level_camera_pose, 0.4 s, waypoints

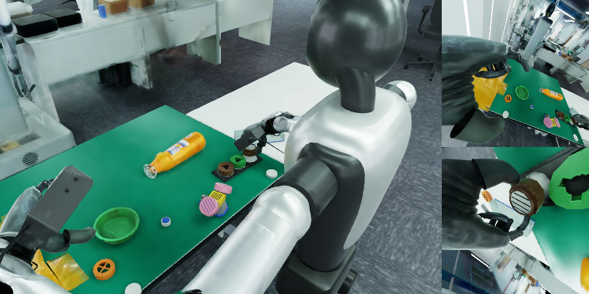R 121 823 1142, 1 100 1, -66 0 75, 57, tips 45 110 113, 39 158 138, 23 110 67, 1 114 69, -21 114 67. L -255 431 432, 53 54 65, 73 9 -68, 96, tips 58 -62 138, 79 -167 139, 47 -101 73, 25 -111 71, 5 -114 70. Camera 886, 0 58 81, 100 0 0
R530706535501600501434500575057t500500500i500500500m500500500r500500500l500500500 L436608358553554565573509432096t500500500i500500500m500500500r500500500l500500500

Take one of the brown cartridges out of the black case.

R511695506470592475421491561052
